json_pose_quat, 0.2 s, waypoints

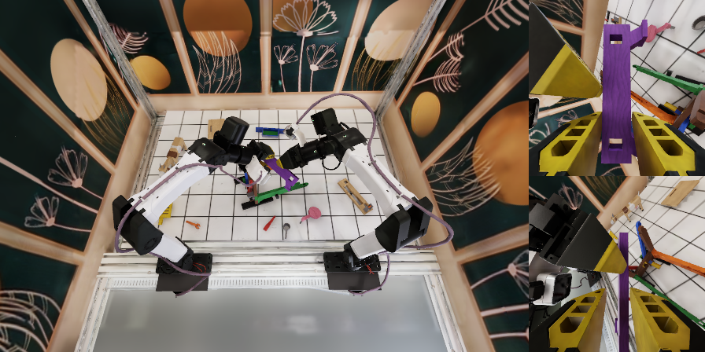R 263 -48 287, 5 83 -56, 71 -43 -56, 28. L 277 -4 274, 27 -71 -65, -36 55 -75, 33. Camera -182 3 951, 51 1 -86, -1 -100 -1
{"right": {"position": [0.263, -0.048, 0.287], "rotation": [0.423, -0.821, -0.329, -0.199], "gripper": 0.028}, "left": {"position": [0.277, -0.004, 0.274], "rotation": [0.045, -0.227, 0.880, -0.415], "gripper": 0.033}}

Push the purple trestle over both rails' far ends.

{"right": {"position": [0.262, -0.046, 0.278], "rotation": [0.424, -0.825, -0.324, -0.186]}, "left": {"position": [0.278, -0.009, 0.283], "rotation": [0.047, -0.219, 0.875, -0.428], "gripper": 0.000}}
